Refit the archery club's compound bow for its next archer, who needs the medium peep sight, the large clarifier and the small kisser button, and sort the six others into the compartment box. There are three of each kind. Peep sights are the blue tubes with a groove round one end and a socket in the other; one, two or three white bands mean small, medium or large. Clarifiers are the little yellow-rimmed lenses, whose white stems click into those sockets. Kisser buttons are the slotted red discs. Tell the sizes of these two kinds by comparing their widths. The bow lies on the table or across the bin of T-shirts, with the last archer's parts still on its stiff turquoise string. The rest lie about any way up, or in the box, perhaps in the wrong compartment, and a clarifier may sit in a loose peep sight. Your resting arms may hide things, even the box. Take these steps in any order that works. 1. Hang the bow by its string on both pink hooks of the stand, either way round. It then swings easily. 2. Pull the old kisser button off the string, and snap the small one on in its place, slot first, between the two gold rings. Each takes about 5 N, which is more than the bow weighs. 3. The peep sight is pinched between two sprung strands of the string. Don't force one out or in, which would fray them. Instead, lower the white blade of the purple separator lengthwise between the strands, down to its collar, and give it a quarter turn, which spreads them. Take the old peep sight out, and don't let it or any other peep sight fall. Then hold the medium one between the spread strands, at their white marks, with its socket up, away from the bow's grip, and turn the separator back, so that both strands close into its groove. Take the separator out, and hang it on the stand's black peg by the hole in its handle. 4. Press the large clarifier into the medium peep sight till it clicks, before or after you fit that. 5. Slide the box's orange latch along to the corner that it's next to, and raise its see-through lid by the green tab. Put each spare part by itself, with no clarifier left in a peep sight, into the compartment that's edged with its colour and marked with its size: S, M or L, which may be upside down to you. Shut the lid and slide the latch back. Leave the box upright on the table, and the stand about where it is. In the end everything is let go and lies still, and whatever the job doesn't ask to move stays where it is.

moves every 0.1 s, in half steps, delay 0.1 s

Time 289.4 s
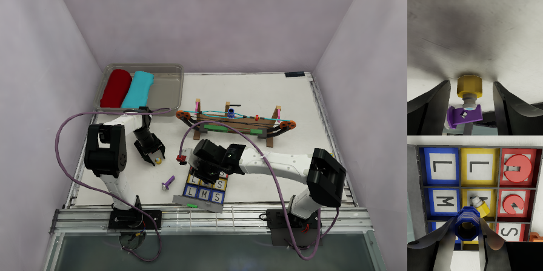C559 R492716325449585512523500597024 L446735355510599486580500560047

R420492478508504517490
R430488483506506516490
R440484490506506516490
R448482494506504516490
R455476501505506517490
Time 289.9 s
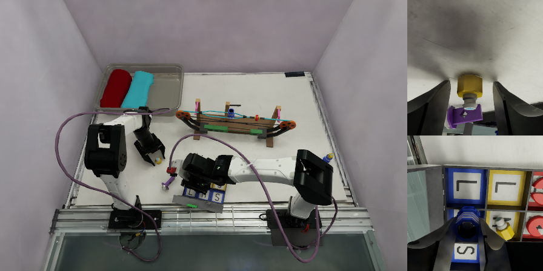C559 R486720319448585511521500598024 L446735355510599486580501560047

R459474505504506516490
R464474508505506514490 L500498503
R467476508504506513490 L501498504
R466476510504506513490 L501498504
R466474510505506514490 L501498504
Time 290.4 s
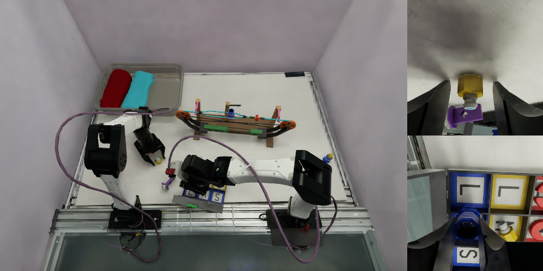C559 R485720319447584511521500598024 L446735355510599486580501560047

R469476507504504513490
R477482505504502510490
R487490501
R496496501
hold
